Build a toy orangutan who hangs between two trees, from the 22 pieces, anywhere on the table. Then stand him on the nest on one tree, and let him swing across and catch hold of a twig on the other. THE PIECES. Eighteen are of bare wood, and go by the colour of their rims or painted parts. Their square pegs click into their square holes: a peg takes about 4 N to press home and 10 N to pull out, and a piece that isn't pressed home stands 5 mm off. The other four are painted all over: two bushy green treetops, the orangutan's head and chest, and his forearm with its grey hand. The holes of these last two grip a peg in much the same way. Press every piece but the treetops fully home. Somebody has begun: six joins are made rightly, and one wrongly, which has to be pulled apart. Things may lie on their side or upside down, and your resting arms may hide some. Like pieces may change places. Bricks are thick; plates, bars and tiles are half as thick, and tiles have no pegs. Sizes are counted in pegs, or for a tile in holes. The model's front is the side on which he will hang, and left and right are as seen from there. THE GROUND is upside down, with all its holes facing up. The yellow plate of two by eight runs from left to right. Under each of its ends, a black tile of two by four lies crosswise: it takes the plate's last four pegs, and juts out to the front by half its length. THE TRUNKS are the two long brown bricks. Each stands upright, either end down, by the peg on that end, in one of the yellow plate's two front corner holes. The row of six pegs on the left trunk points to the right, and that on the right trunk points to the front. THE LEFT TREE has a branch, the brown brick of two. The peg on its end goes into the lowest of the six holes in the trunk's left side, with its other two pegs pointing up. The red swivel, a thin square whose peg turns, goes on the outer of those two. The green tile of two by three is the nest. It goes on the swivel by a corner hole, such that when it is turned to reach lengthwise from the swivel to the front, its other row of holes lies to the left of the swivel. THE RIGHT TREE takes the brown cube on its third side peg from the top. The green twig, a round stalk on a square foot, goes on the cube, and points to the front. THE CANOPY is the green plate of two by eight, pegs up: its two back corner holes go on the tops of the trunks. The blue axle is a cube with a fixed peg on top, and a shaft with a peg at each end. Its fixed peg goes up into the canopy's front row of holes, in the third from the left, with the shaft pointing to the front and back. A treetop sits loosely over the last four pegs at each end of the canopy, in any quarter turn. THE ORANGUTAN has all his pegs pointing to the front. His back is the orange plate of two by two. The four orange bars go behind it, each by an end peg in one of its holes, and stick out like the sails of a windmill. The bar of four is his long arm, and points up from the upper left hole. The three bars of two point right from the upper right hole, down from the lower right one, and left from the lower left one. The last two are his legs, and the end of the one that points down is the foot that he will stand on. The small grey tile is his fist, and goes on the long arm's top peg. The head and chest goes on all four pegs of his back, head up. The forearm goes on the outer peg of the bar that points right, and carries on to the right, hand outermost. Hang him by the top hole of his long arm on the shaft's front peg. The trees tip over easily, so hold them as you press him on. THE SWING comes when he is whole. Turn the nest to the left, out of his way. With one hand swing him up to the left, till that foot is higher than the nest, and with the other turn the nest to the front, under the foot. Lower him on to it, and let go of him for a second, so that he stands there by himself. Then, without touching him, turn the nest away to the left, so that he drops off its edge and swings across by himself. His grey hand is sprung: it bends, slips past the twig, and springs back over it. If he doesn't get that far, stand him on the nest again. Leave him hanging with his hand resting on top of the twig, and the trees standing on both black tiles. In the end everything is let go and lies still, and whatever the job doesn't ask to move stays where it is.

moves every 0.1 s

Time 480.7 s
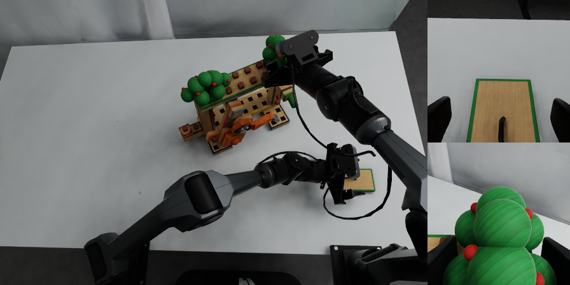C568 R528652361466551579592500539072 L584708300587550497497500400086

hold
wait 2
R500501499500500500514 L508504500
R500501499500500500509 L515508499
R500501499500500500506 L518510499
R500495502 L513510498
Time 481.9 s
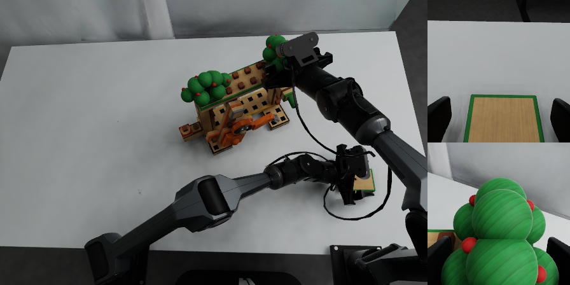C568 R529653360467552578592501539081 L591711300587549496496500400086

R500496501 L509508500
R500497501 L508507500
R500497501 L506506499
R500497501 L504504499
R500497501 L503503499
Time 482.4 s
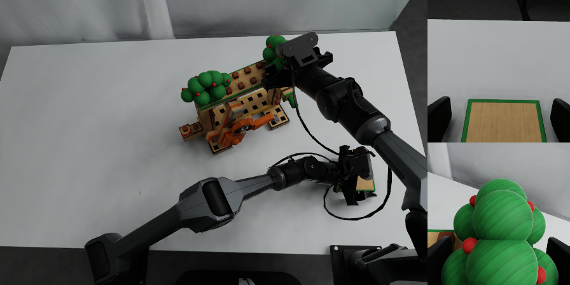C568 R529653360467552579592500539081 L593713300587550497496500400086

R499498501 L502502499
R499498500 L502502499
R499498500 L502503499
L502502499
hold
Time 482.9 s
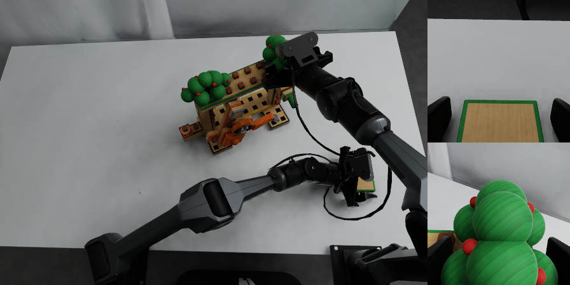C568 R529653360466552579592499540081 L594713299587550496496499400086

hold
hold
hold
L500500501501499500460
L500500501501499500460
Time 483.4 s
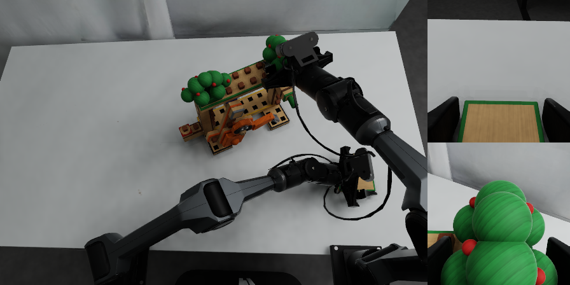C568 R529653361467552579592500539081 L594713300587549497497500400067

L500500500500499500460
L499501500500500500460
L499501500500500500460
L499501500500500501460
hold
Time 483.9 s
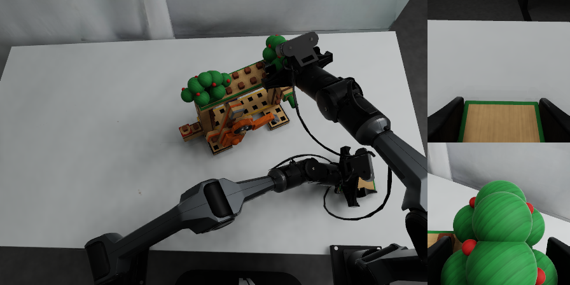C568 R529653361467552579592500539081 L594713300587549498497500400063

hold
hold
hold
R503496495 L496487501500498501490
R505492490 L492474502500496503490
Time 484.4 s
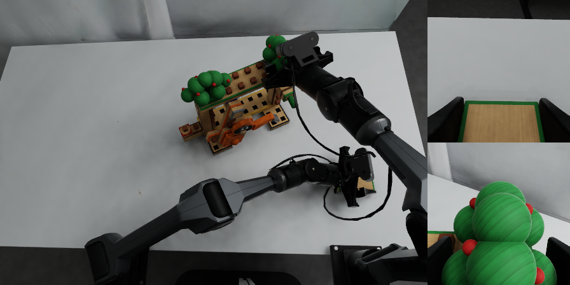C568 R529652360466551579592500539081 L593713300586551498498500400063

R508489484 L480470504499490505490
R510489479 L471467507499484506490
R508493481 L475472507500485504490
R508495482 L472477505500486502490
R508496482 L467480503501486502490
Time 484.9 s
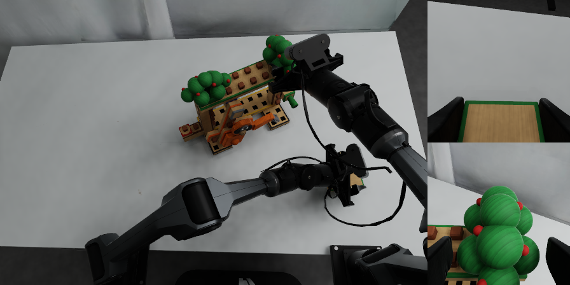C568 R531646354466549580592499539081 L581705301579560512515500401063

R509495480 L461481503502485502490
R506498485 L475482503501489500490
R507496480 L476480502502491498490
R508493473 L471479500502491498490
R510490466497499500500 L464478497503490497490
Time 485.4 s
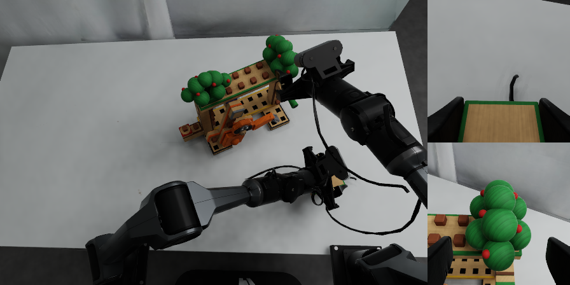C568 R535641346466549580592500539081 L566701300574562524529502404063

R507493474 L475481499502492496490
R503496471498498501500 L475481497502494495490
R500498466497497501500 L471480495503494494490
R500497459497496501500 L465478492503494494490
R500498469497497501500 L477480495503495494490
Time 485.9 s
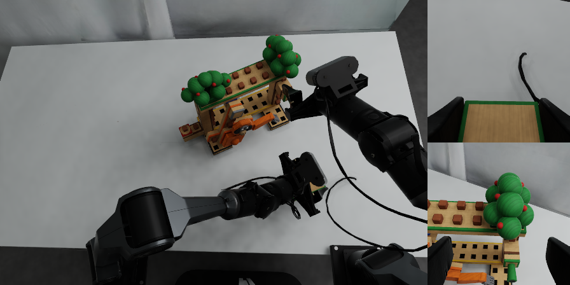C568 R536636333463548579591500542081 L552696298574560532538503407063

R501501469497497501500 L477480495502496494490
R501503465497496502500 L472480493502496493490
R501503459496496502500 L465479491502496492490
R500503469496497502500 L476482494502497493490
R499505482497498501500 L476481499501497493490
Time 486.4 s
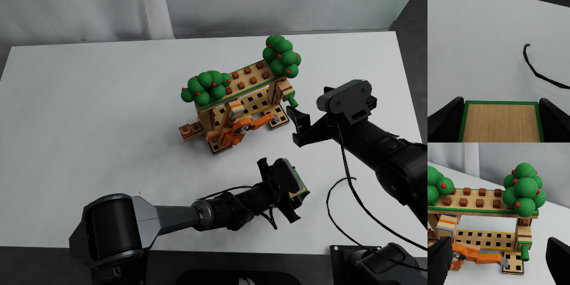C568 R536634320458548577589504546081 L540691294575555536542502409063

R500507493 L471480504501497493490
R500507496 L464479506501497492490
R500505497 L475482508501497493490
R500505498 L475483513502497494490
R499505498 L472483517502496495490
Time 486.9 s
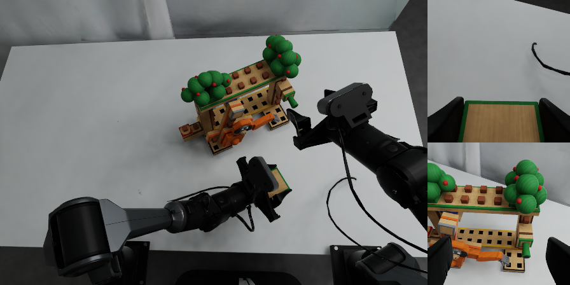C568 R536635319458548577589504546081 L527687296577551538544500410063

R500504498 L465482521502495495490
R500503498 L475485517502496496490
R499502499 L474486515502496496490
L469487515502496496490
L462487516502495496490
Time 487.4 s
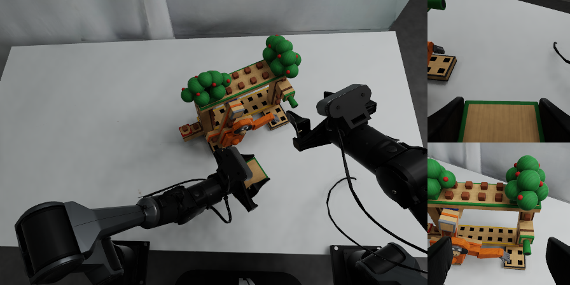C568 R536636319458549576589504546081 L513683302576549543549500413063

L473489513501496497490
L472490509501496497490
L467492508501496498490
L459494507501495498490
L471495506501497498490
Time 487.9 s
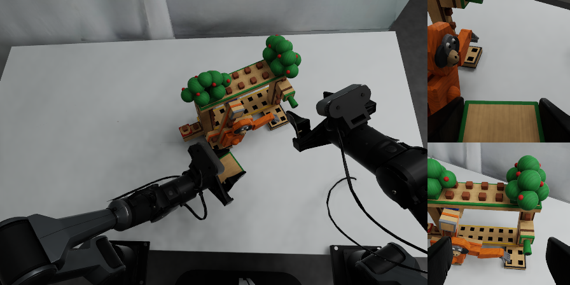C568 R536636319458549576588504546081 L499682305573549547554500416063

L471497503500497499490
L467497501501496499490
L460499500500495499490
L471500500500496499490
L472496506502497498490
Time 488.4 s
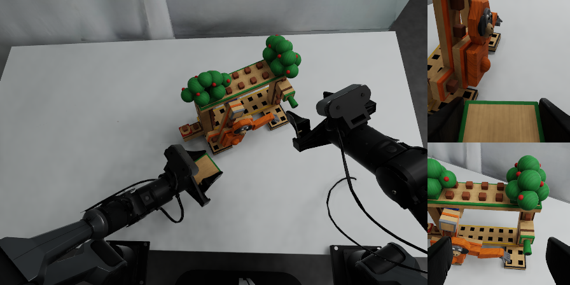C568 R536636319458549576588504546081 L485683305570550551559500419063

L469492512505497498490
L471491513505497498490
L477489519505502498490
L480486528504506497490
L486485527503507497490
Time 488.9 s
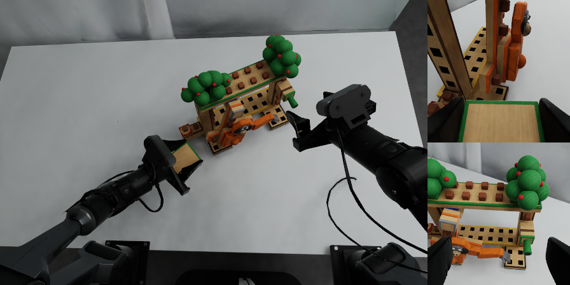C568 R536636319458549576588504546081 L473680314570546555559505420063

L485492526499510498490
L480498528496511499490
L477502528494511500490
L485504532495510500490
L492506535497509500490
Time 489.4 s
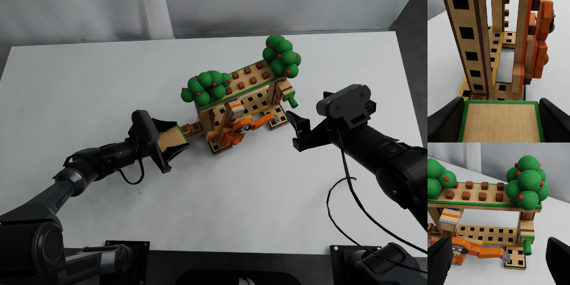C568 R536636319458549576588504546081 L466680326577549542547502412063

L497506536498507500490
L498505531498506499490
L499508524499504499490
L500510517
L501510513
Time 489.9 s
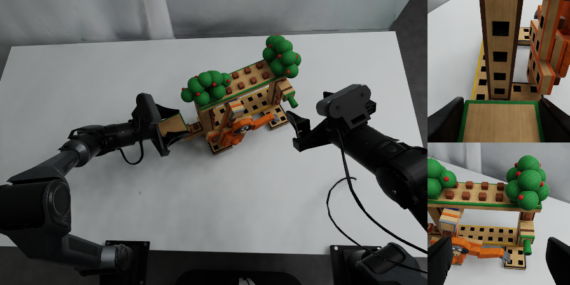C568 R536636319458549576588504546081 L465685335579551535541500409063

L501507512500501499490
L501504513
L501503512501501498490
L501504511
L501504510
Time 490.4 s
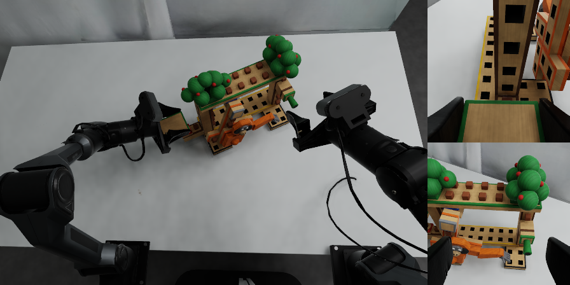C568 R536636319458549576588504546081 L466688338579551534539500408063

L501503510
L501500508
L501498507
L501497505
L501497505
L501497505
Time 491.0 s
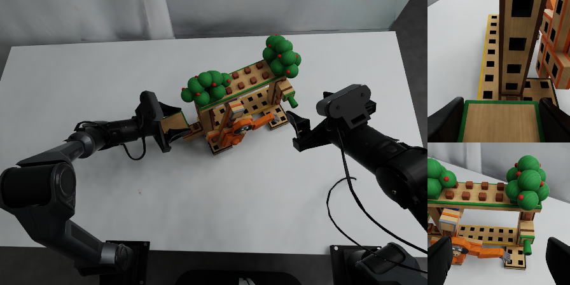C568 R536636319458549576588504546081 L466689339579551534539500408063

L501497505
L501497504
L500498502
hold
hold
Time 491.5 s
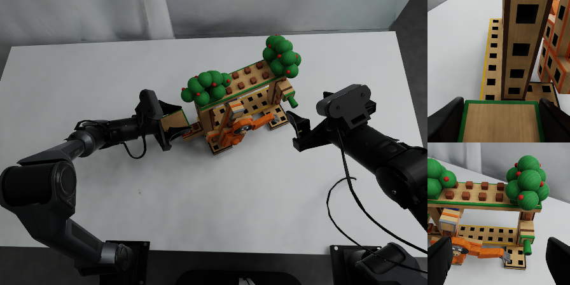C568 R536636319458549576588504546081 L466689340580549534539500408063

hold
hold
L499502500
L498504500500501500490
L498503500
L498501500
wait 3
L499502499
L499503499
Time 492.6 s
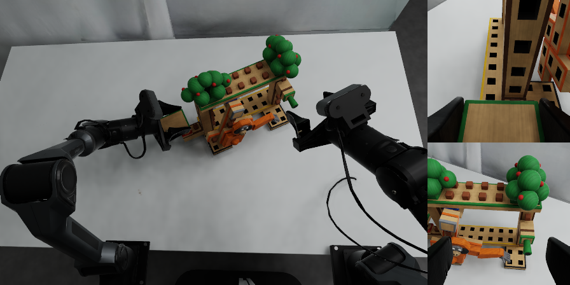C568 R536636319458549576588504546081 L466689340581549534539499408063

L500505499
L500505499
L500505499
L500505500
L500505500
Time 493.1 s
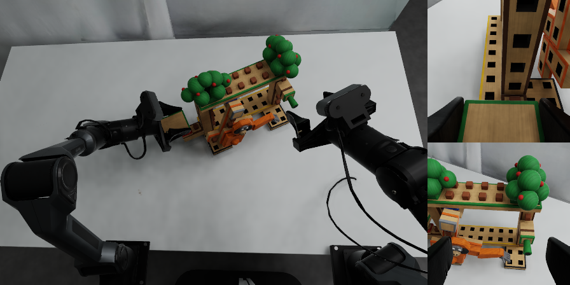C568 R536636319458549576588504546081 L466691340581549533538500407063

L500505500
L499505500
L499505499
L499504499
L499504500
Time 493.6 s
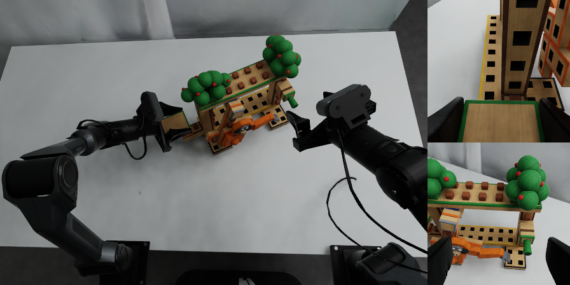C568 R536636319458549576588504546081 L466692340581549533537500407063

L499503500
L499503500
L499502499
L499502499
L499502500
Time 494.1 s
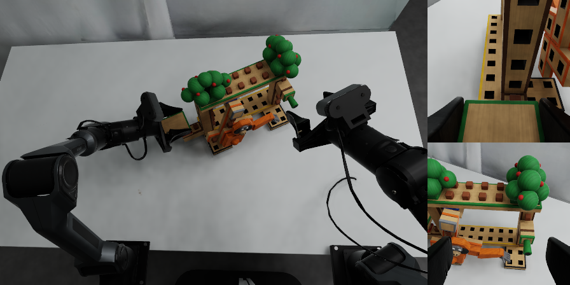C568 R536636319458549576588504546081 L466692340581549533538500408063

hold
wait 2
L495515497498500505490
L491529494496500509490
L487540491495501513490
L483550487493501517490
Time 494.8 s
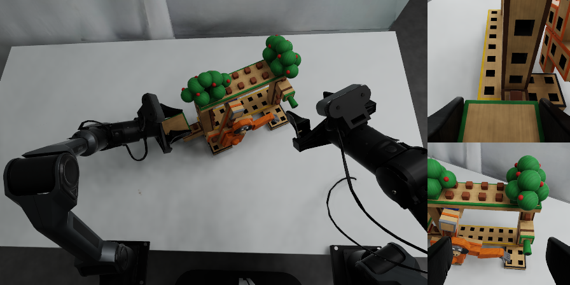C568 R536636319458549576588504546081 L466694340580550533538500407063

L483546488493501516490
L483544489494501515490
L483543490494500515490
L483543490494500515490
L483543490493500515490
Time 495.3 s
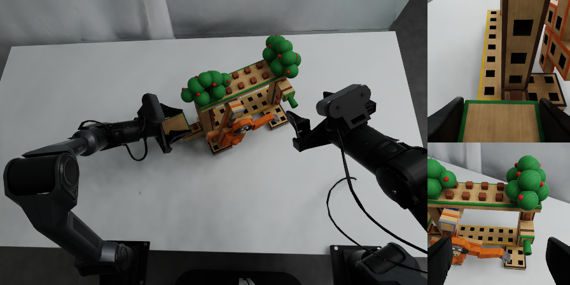C568 R536636319458549576588504546081 L466694340580550533537501407063

L489528494495500509490
L495513498498499503490
L499505499498499500490
L502496501499499497490
L502494501500499496490
L502493501500499497490
L502493501
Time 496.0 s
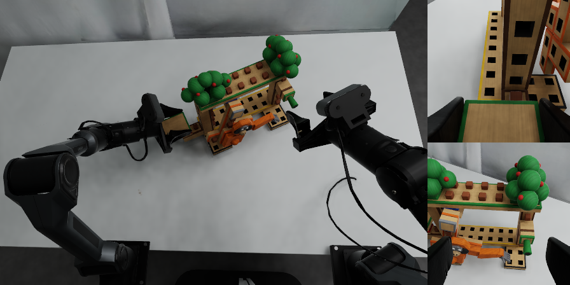C568 R536636319458549576588504546081 L466694340580549533538500408063

L502494501
L502494501
L502494501
L502494501
L502494501
L502494501
L501494501
L501495500
L501495501
L501495500
L501495500
L501496500
L501496500
L501496500
L501496500
L501497500
L501497500
L501498500
L501498500
L501498500
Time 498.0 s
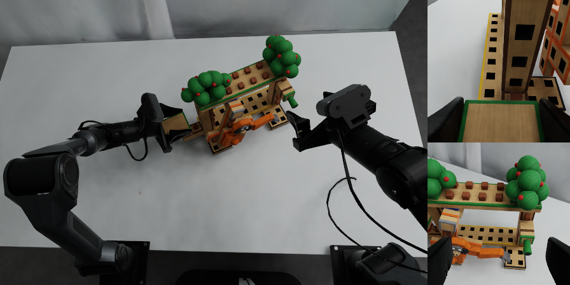C568 R536636319458549576588505546081 L466693340581549533539499408063

hold
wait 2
L501499500500500499522
L500499500500500499522
L500500500500500500517
L496510501499499503500
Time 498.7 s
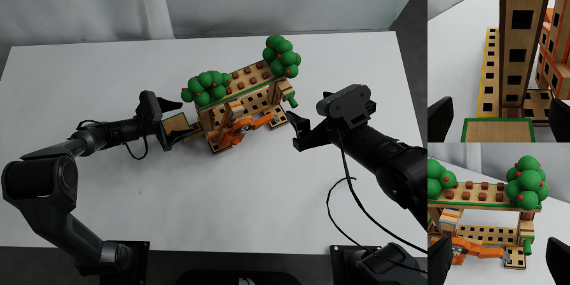C568 R536636319458549576588505546081 L467688340583544534537500407082

L495515501498499504500
L495514501498499504500
L496512500498499503500
R494510506498501503460 L492506497498499502500
R488519513497501505460 L488499494
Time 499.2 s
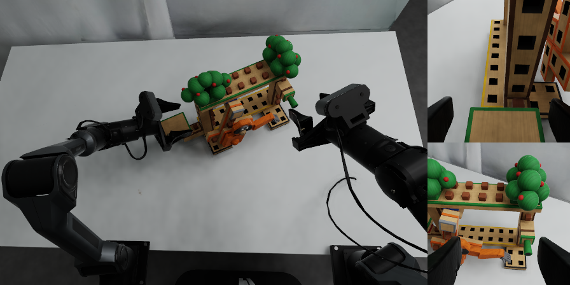C568 R535636320457549576589505546056 L465691341581547535540500408082

R483529518496502507460 L484494491500500502500
R481536519495503509460 L483489489501499502500
R482538518494504509466 L484486488502499501500
R484539516495504510484 L489487491503497502500
R485540515495505510500 L494488494505495503500
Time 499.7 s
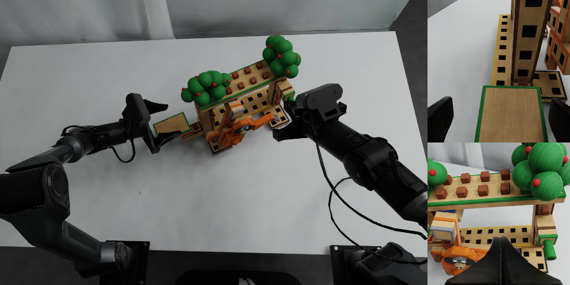C568 R528651328455550574589519541000 L458688339578549539543504410082

R487540514495505509500 L496490496506493504500
R489541512495506509500 L496493499506491505500
R492542510496506509500 L497494501507491506500
R494543508496507509500 L498494502507490507500
R494543509496507508500 L498494502507490508460
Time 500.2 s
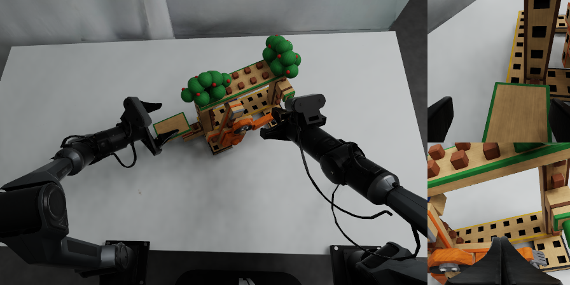C568 R524669333456550574589532531000 L455685339568551553554515417076

R494542510497506506500 L498493503507489509460
R495541510497506506500 L497493503507489509460
R493535514498505505500 L495493504507487511460
R491530518499503504500 L493492506507485513464
R493517513 L491492507504483515481
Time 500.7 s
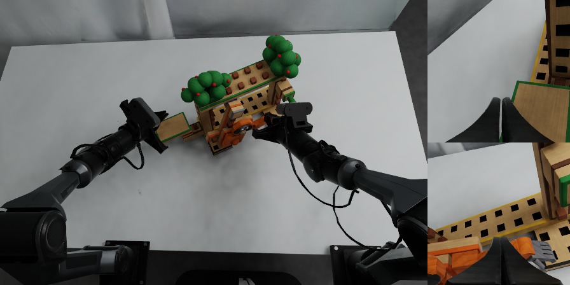C568 R521685338459552575589538523000 L453683342548555569564532430001

R495504508 L489492507501482516500
R498497503 L488495506494482514500
R500496502 L488495506490483511500
R500497501 L490496505485484505500
R500497501 L493498504483485502500
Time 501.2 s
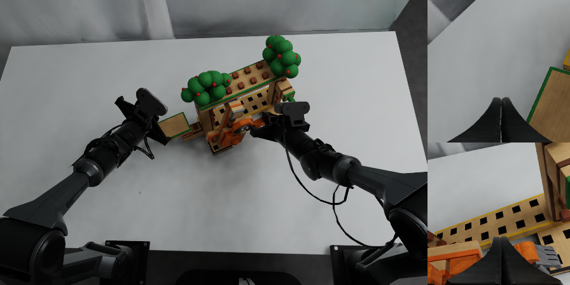C568 R520686339458551575589539523000 L447682345519569570573538443000

R500498501 L496502502481489498500
L499507500479491494500
L500509499479493491500
L500509500479493489500
L500508501480495487500
